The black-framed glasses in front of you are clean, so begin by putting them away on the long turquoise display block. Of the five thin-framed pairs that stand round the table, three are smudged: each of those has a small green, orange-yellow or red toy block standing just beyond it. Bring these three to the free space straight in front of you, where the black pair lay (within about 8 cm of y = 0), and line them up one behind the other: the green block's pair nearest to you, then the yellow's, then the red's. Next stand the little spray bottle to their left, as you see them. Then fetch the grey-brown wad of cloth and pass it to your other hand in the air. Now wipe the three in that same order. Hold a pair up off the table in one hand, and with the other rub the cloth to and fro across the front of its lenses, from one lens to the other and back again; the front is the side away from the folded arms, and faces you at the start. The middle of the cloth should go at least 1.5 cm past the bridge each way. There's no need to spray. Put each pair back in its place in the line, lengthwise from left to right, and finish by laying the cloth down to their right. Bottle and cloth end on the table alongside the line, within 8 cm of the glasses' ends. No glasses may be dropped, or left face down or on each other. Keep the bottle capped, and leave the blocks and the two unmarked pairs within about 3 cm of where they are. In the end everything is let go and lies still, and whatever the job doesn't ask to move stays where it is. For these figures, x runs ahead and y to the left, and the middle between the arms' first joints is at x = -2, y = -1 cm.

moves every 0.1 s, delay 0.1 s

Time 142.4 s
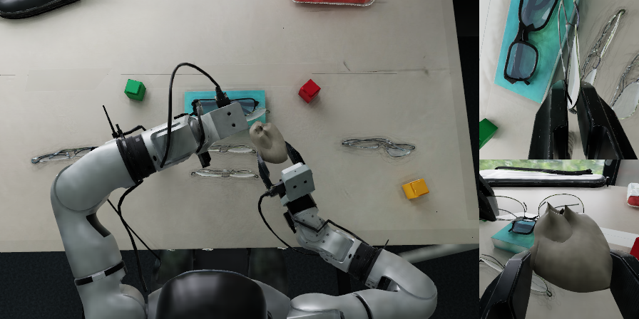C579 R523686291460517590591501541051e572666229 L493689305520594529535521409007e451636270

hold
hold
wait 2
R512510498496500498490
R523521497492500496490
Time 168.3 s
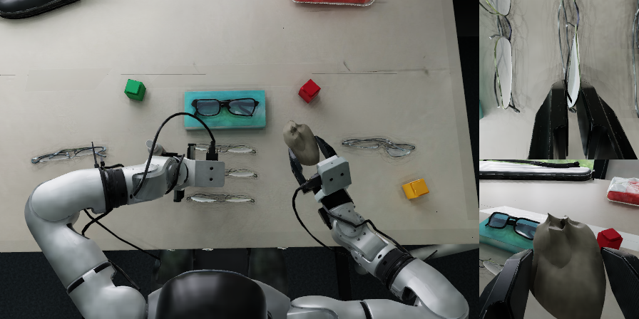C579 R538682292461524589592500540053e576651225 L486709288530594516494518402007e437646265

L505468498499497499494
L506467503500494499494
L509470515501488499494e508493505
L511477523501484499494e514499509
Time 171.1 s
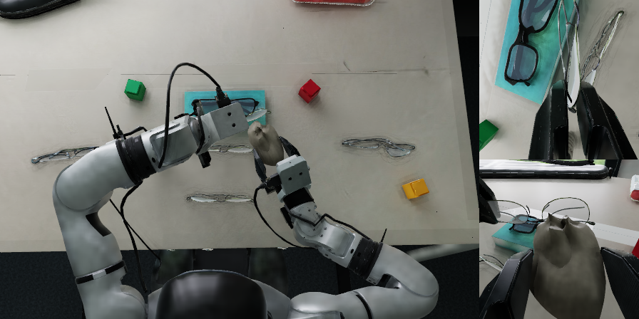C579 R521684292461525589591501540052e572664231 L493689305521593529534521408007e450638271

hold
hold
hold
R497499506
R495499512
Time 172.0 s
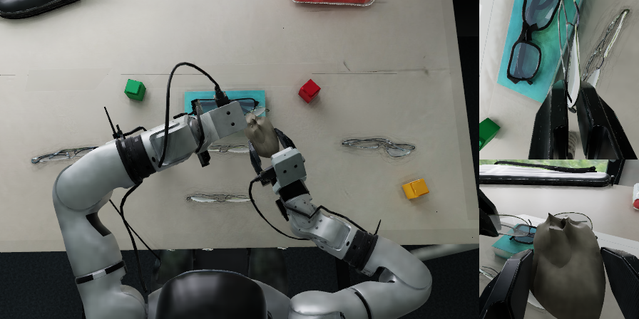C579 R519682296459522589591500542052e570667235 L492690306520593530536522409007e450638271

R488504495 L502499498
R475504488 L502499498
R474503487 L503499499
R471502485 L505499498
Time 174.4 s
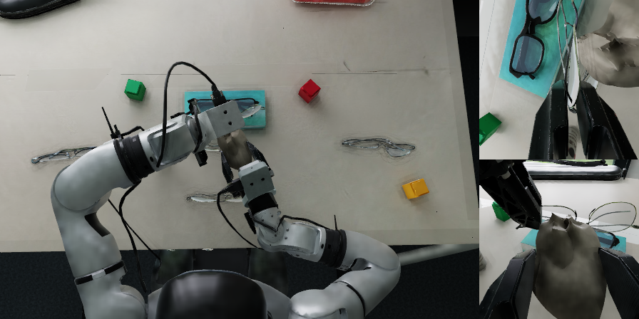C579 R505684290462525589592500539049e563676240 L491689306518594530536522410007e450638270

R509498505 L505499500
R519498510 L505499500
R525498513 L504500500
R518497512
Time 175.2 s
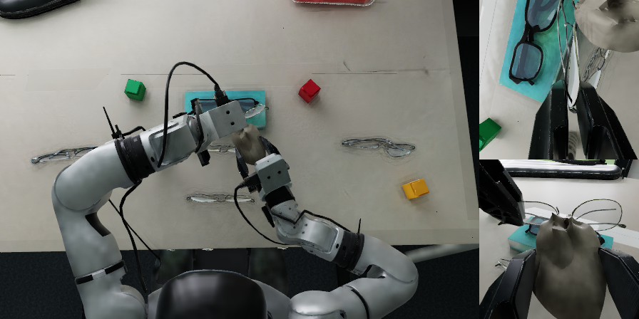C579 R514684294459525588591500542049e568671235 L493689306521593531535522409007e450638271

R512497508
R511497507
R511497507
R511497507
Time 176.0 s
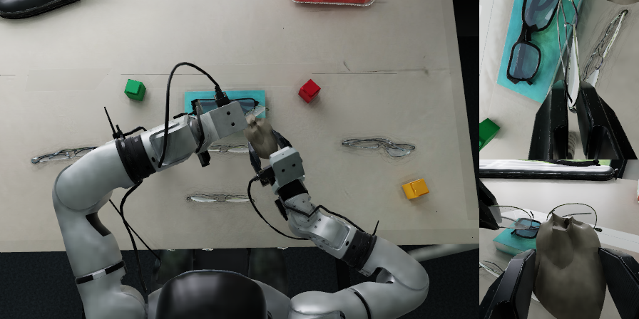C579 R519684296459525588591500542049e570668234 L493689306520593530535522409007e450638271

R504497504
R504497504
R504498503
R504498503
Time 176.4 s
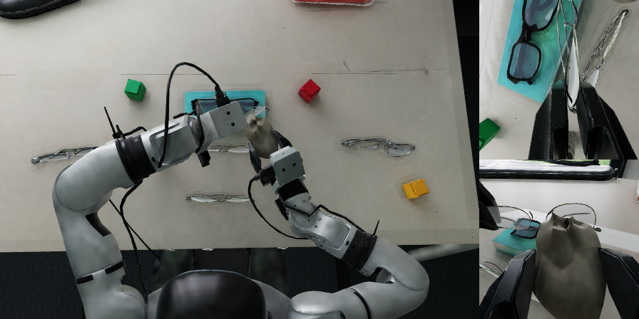C579 R519684296459525588591501542048e570668234 L493689306520593530535522409007e450638271

R503498502
R502498501
hold
hold
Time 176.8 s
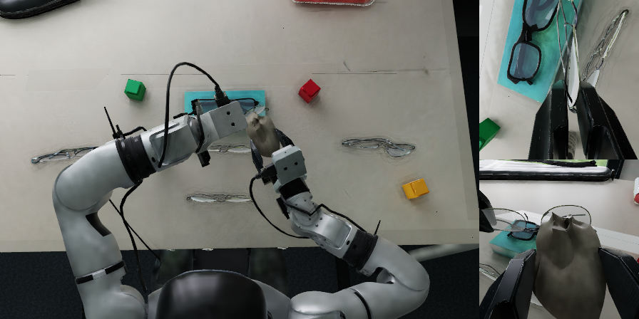C579 R520684297460525588591500541048e571667233 L493689306520593530535522409007e450638271

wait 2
R509501493
R519502486
R527507485500499500505 L499499502
R528511488 L495498506503498501494
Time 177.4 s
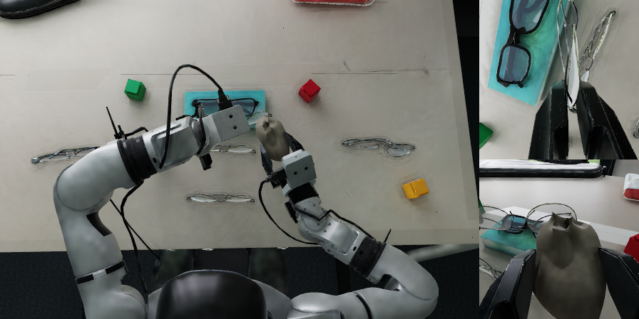C579 R526685294462526589592500539048e573664230 L494690303522594527533518407007e450638271

R521509494 L495498506503498501494
R517518497498498498500 L493501496502504501494
R515529498494498497500 L491505486501509501494
R514531497493499496500 L492506485501511501494
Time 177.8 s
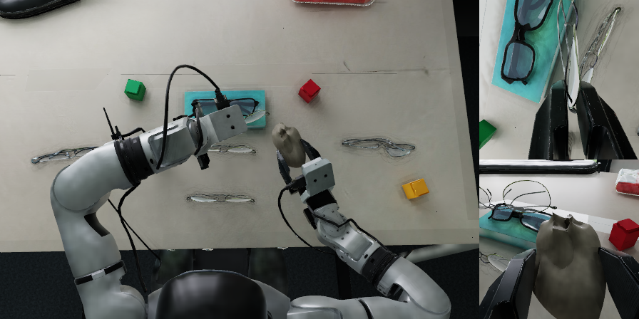C579 R535690292462526589592500540049e574662225 L492690303522593528531521407007e448638270

R511537496492499497500 L492509479500515500494
R510541495492499497500 L489511474501518500494
R507533495494499497500 L492509480501514501494
R503527494496499498500 L494509479500515501494
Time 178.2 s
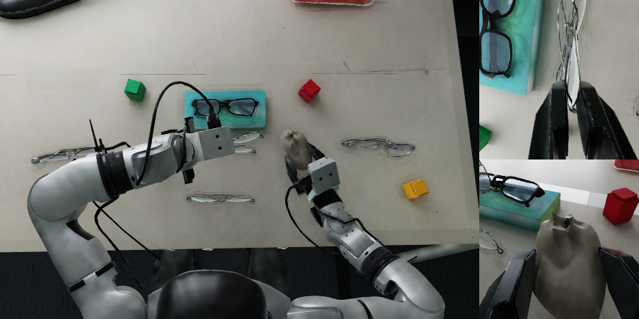C579 R538699292463532587592500539049e573664224 L488693296526593524517521404007e441638267

R499526494497498499500 L492511477500517500494
R499526495497498499500 L490517476500517500494
R499522495497498499500 L492521479501516500494
R498514495497498499500 L496524488501511500494
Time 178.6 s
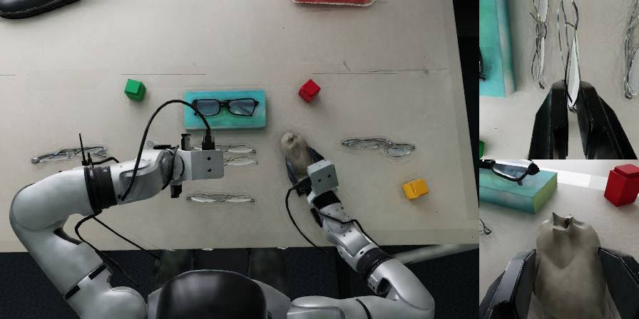C579 R539706292463534587592500539049e572669224 L485698288531593519497521402007e435640264

R497509495 L497524495501506500494
R497507495 L499519499500503501494
R497507495 L499515502
R497507495 L499514502
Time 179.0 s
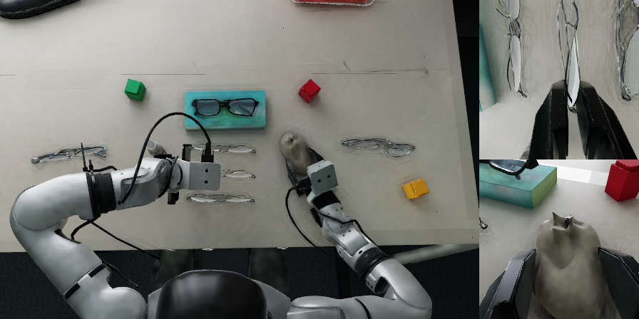C579 R539707292462534586592500540049e571669224 L485704287532593517492521402007e434643263

R498505496 L499514502
R499504497 L500512501
R499502498 L500510501
R499502499 L499509501
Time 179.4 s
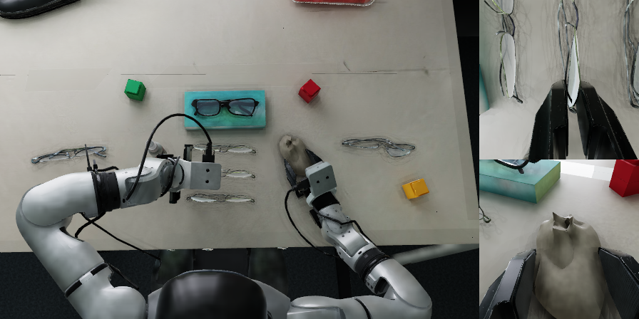C579 R539708291462535585591501541049e571669224 L485708287532593517492521402007e435645264

R500502499 L499509501
L499510500
R500501499500500500524 L500507500500501500530
R500501499500501500524 L499504500500501500530
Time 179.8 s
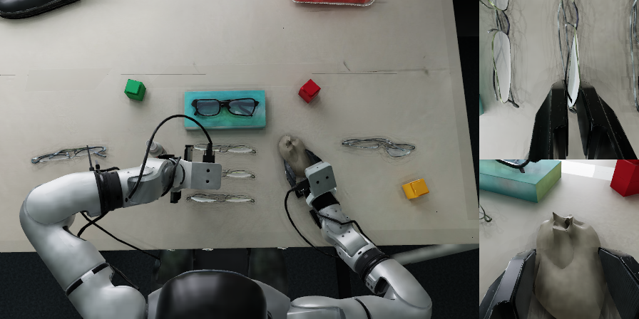C579 R538708291461535585591501541058e571670224 L485711288532593517492521403015e435647264

R500501500500501500514 L499502499500501500521
L499502498
L499502498
L498503498
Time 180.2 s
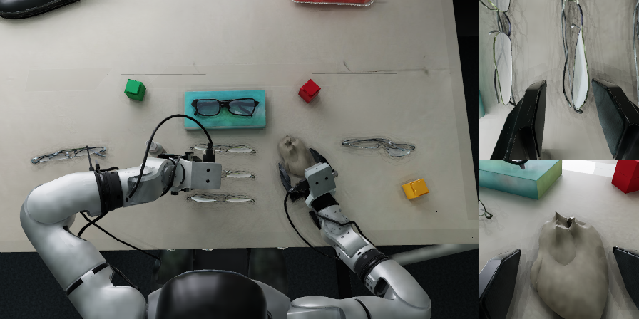C579 R538709291462536585591501541072e571670224 L485711288533593518492521403036e435647264

L499502499
hold
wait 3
L500483497
L500465495
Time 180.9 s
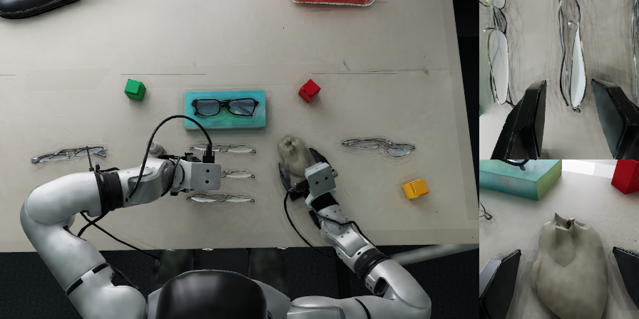C579 R538709291462536585591501541072e571670224 L484711288532593518491521403036e435646264

L501459500499499502500
L502464506498499503500
L501480513497499505505
L501491518498498504505
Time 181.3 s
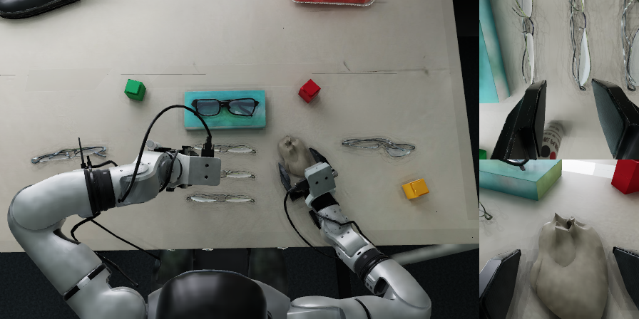C579 R538709291462536585591501541072e571670224 L484699289529594517491521403037e435639264

L501498518499498504500
L498499518500498504500
L499498515500499503500
L499498513
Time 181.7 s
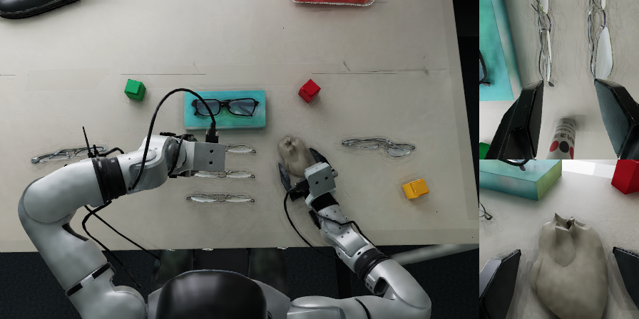C579 R538709291462536585591501541072e571670224 L485698294524596515491518402040e439638266

L500497512501499502500
L501497511
L501497511501499502500
L500497510
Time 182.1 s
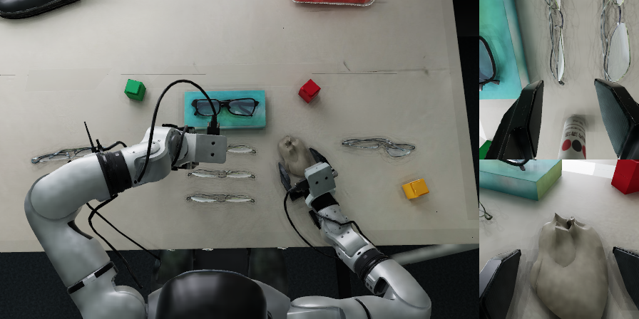C579 R538709291462536585591501541072e571670224 L485698297521597515491517402040e441638267

L500497507
L500497505
L501497503
L501497503
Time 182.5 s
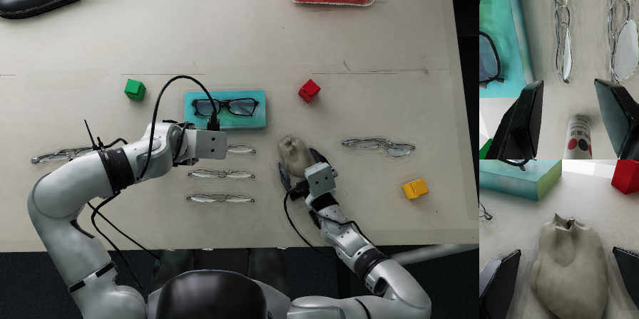C579 R538709291462536585591501541072e571670224 L484698299520597515492517402040e442638268

L502497502
L502497502
L501498502
L500498502
L501499501
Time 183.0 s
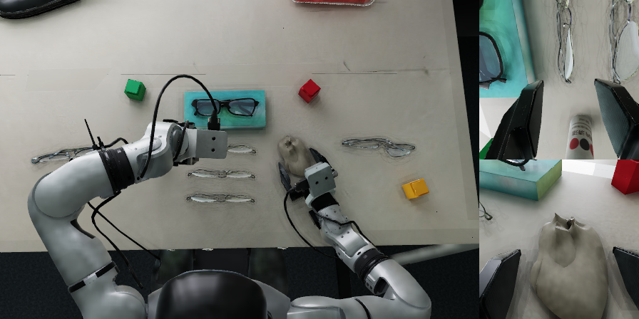C579 R538709291462536585591501541072e571670224 L485698299520597516492517402040e442638268

hold
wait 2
L500509501499499500500
L500520502499498500500
L500526503
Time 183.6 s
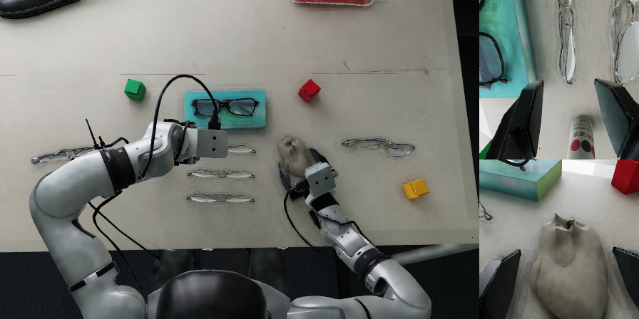C579 R538709291462536585591501541072e571670224 L485699299520597516492517402040e443639268

L498526503
R500500502500502500500 L498523503
R500501504500505500500 L498522503
R499501505500506500500 L498518503
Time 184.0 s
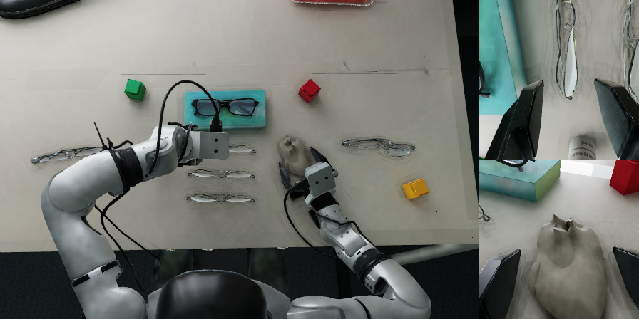C579 R538709291463535586592501539072e571670224 L485708300520597515494517402040e444644269

R499502505499506500500 L498514502
R499502503499504499464 L498508501500500501460
R499502501499502499464 L498505499500500501460
R500502500499500499479 L498503499500500501476
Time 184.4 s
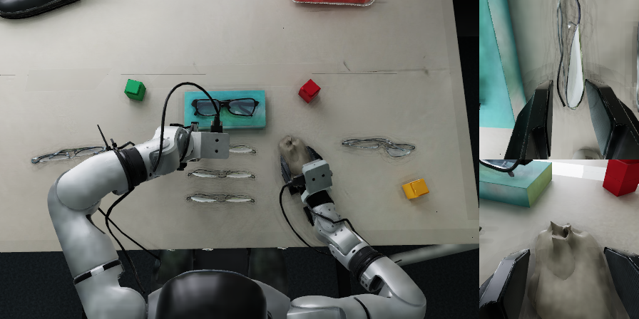C579 R538709293469535588594501533054e570672225 L485711301520597516494518402016e445647270

R499502499499500500486 L498503498500500501494
R499502499499500500486 L498503497499500501494
R500502499499500500486 L498503497499500501494
R499487499 L498485495
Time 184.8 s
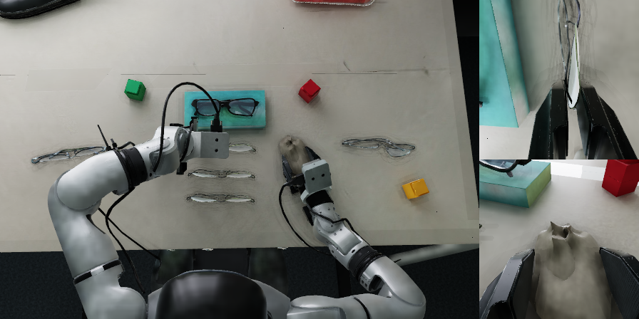C579 R538709293469535589595500532051e570671225 L485711302520597517494518402007e445646269

R499472499 L498467493
R498460499501499501490 L502458494499497500494
R496459500502499502490 L507461496500494499494
R495461499504497503490 L511471500500488498494
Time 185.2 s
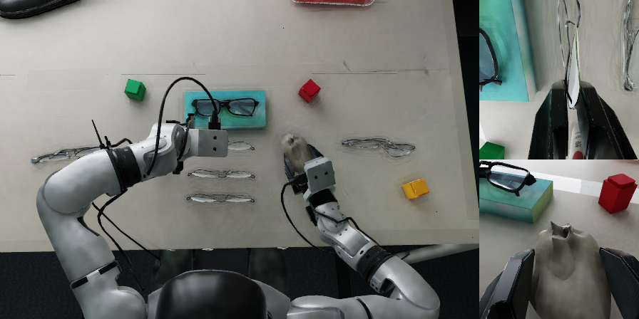C579 R538699293469536588594499534050e573665225 L485701300518597517495518402007e444640269

R495464498506496504490 L512477505501483499494
R496464498508495505490 L514482509501480499494
R495464498509494505490 L515482511502478499494e522505508
R497475500507496504490 L514483512502477499494e523506507
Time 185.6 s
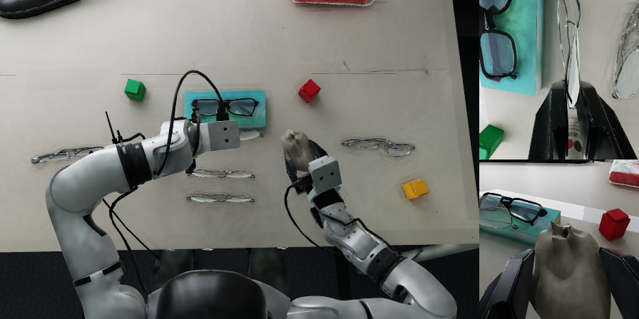C579 R537688292463529588592500539050e575658225 L489694301514597521513519403007e449638270

R499487501504499503490 L514482513502477499494
R489495501 L507488508501485499494
R480497501 L502492504500492499494
R475499500 L500494503501497499494
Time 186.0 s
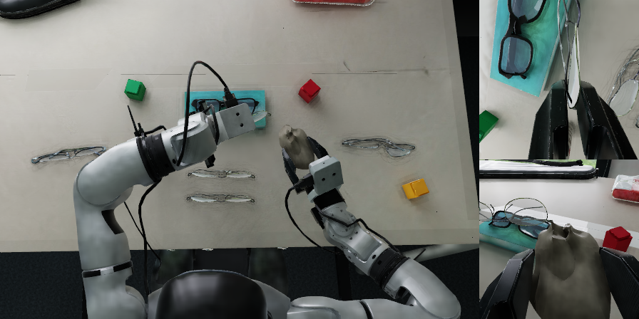C579 R534683292460523589591501540050e575656225 L493691304509596525533521408007e457640272

R485503499 L500496502
R488503499 L502496501e500490498
R489502499 L502496501e500488498
R487501499
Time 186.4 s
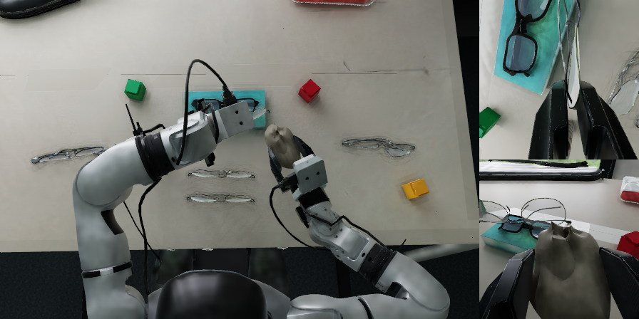C579 R528683293461523589591501540050e574661227 L493689305509596526534521409007e457639272

R490501499 L498502501
R491501499
R491500499
R491500499
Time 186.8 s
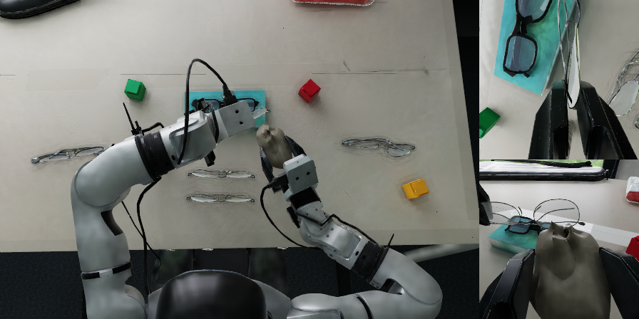C579 R524683293461524589591501540050e573664229 L493690305509596526535521409007e457637272

R491500499
R494501500 Le501491498
R497500500 Le501491498
R499500500
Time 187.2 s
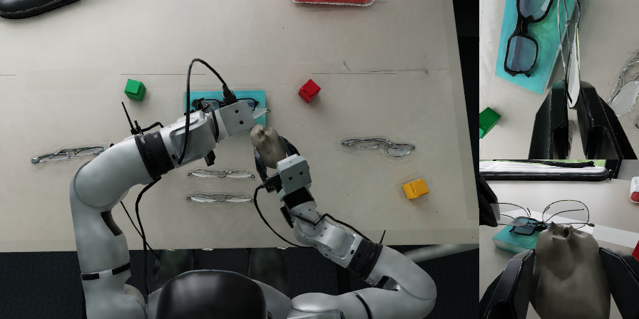C579 R521683293460524589591501541050e572666230 L493689305509596526535522409007e457636272

hold
hold
hold
hold
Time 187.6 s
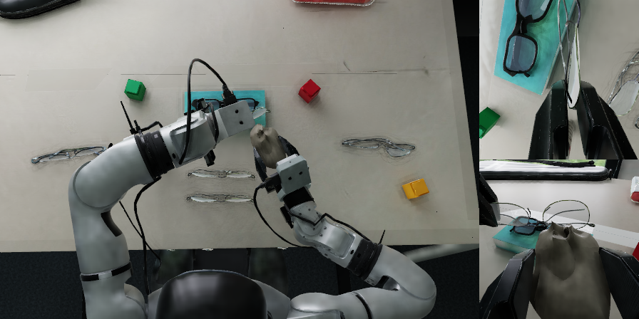C579 R521684293460524589591501541050e572666230 L493690305509596526535521409007e457635271

hold
hold
hold
hold
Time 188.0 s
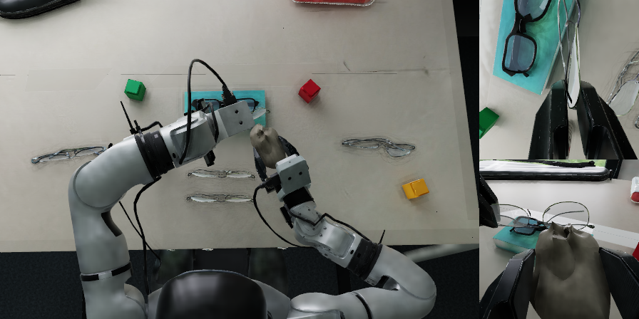C579 R521684293460524589591500541050e572666230 L493690305509596526535521409007e457635271

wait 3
R509512500498500499490
R519523500495500498490
R519522500495500497490
R520523501496500497505
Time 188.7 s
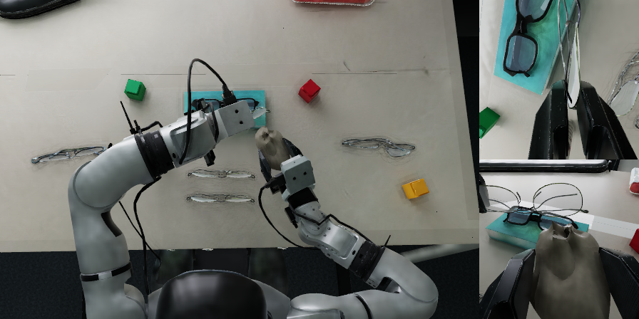C579 R525688292461527588591501540050e573666229 L493690305509596526535521409007e457635271

R520528501495500498500
R520533501495500497500
R515530501496500497500
R508521500497500498500
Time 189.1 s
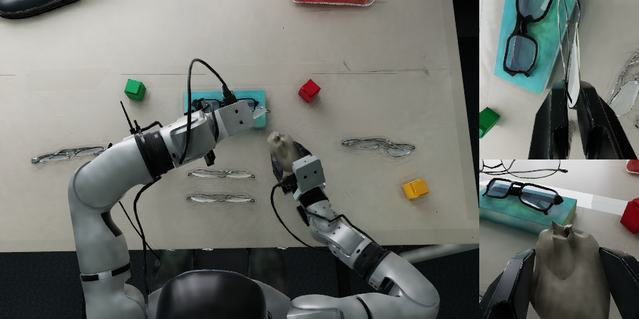C579 R531697293461533586591501541050e573666227 L493690305509596526535521409007e457635271

R506519499497500499500
R504517499
R504517499498500499500
R504515499
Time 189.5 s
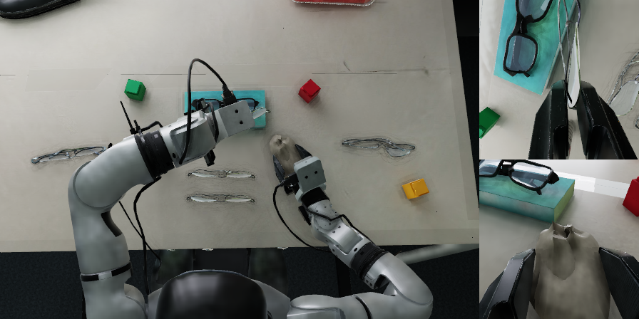C579 R532704293462536585591501541050e571669227 L493690305509596526535521409007e457635271

R503513499
R502509499
R501505498499501500514
R501503498499500500513
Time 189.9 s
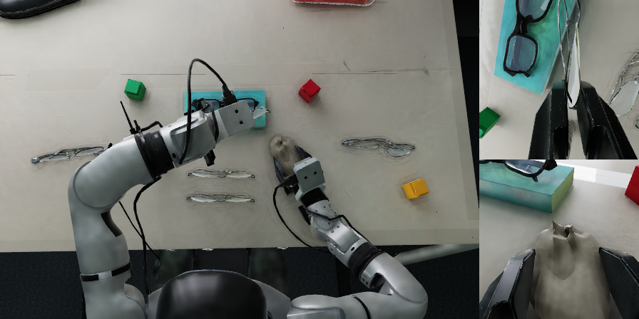C579 R533707293462536585591500541052e570671227 L493690305509596526535521409007e457635271

R501502499499500500507
R501502499
R501502499
R501501499
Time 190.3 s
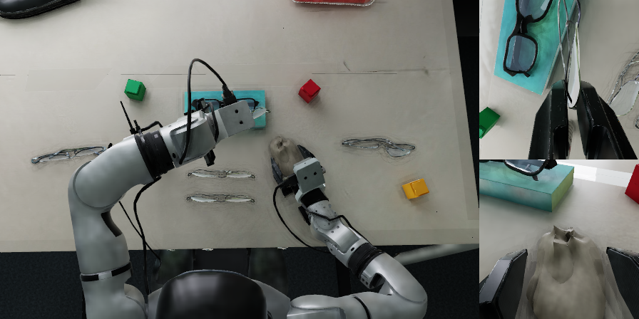C579 R533707293462537585591500541062e570671226 L493690305509596526535521409007e457635271

R501504499499501500500
R501507499498502499500
R501508500498503499500
R501509500498503499500
R500506500
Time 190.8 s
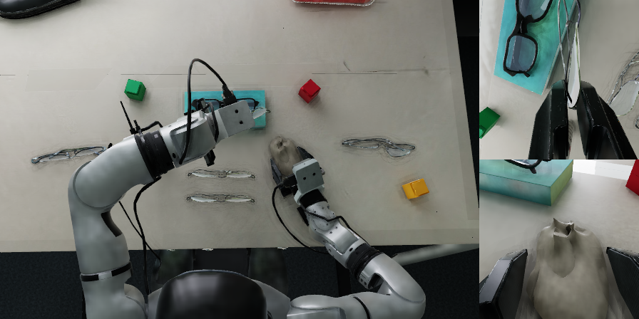C579 R533709292464538585592501539062e570672226 L493690305509596526535521409007e457635271

R500503500
R500501500500500499482
R500501500500500499482
R500501500500500499489
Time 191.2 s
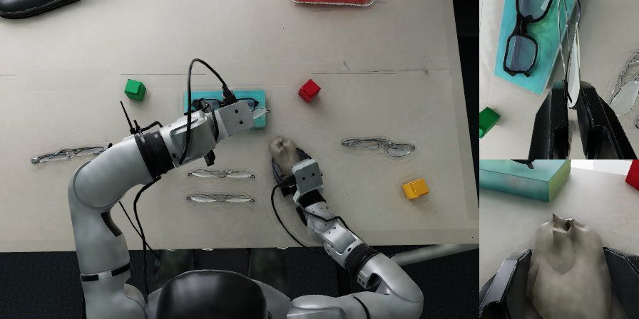C579 R533710292465539585593501538055e570672226 L493690305509596526535521409007e457635271

R500501500500500500490
R500501500500500500490
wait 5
R499485500
R499470500
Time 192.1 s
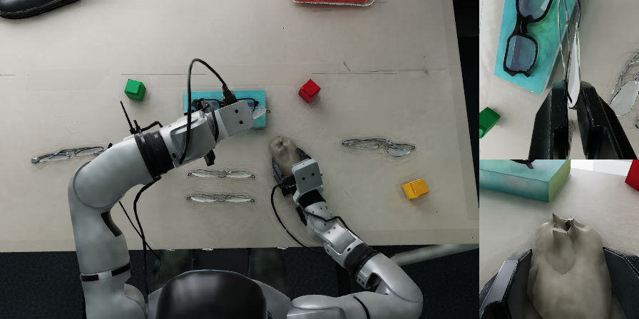C579 R533710292465540585593500538054e570671227 L493690305509596526535521409007e457635271

R494457500501500502490
R490453502504500503490
R482457502506499504490
R477459502508498505490
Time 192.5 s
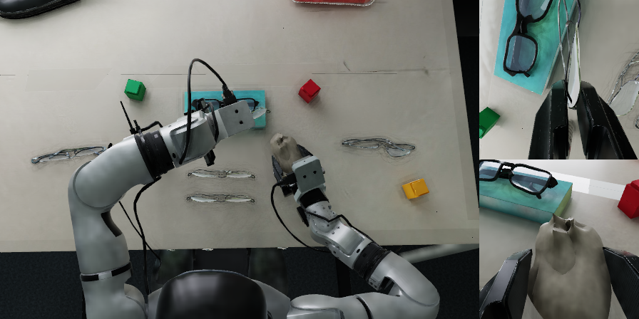C579 R531698292465538585592499538054e573665227 L493690305509596526535521409007e457635271

R472462502509498505490
R470463501510497505490
R480475500507498504490
R492487500504499502490
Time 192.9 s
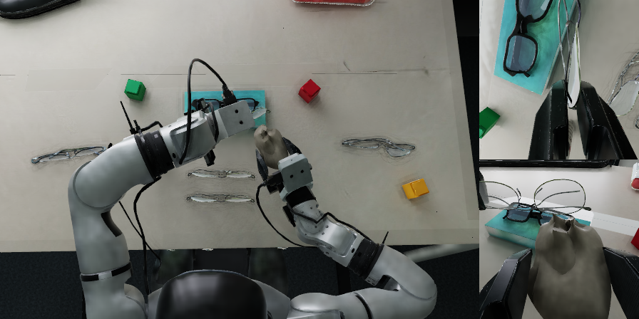C579 R522687293461529587591501541054e572666230 L493690305509596526535521409007e457635271

R498494501
R498494501
R499494501
R499494501
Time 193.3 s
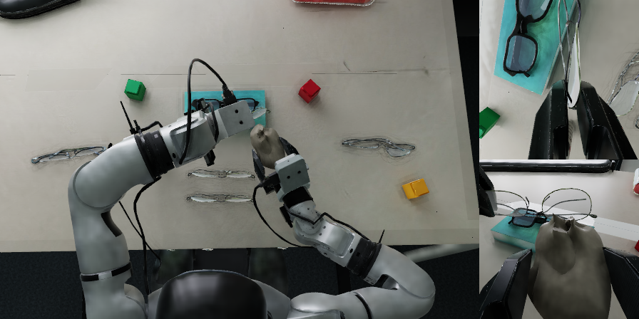C579 R521686293460528588591501541054e572666231 L493690305509596526535521409007e457635271

R499494501
R500496501
R500497501
hold
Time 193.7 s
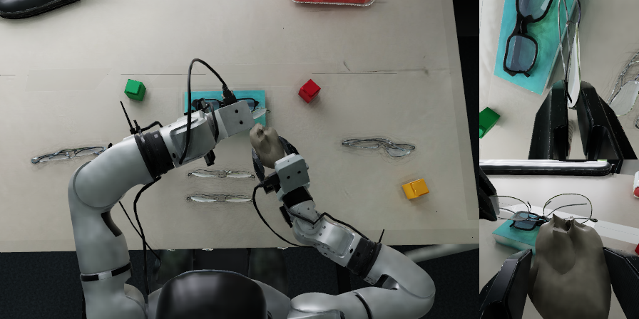C579 R521685293460526588591501541054e572666231 L493690305509596526535521409007e457635271

hold
hold
R498499506
R495497512
R495500512
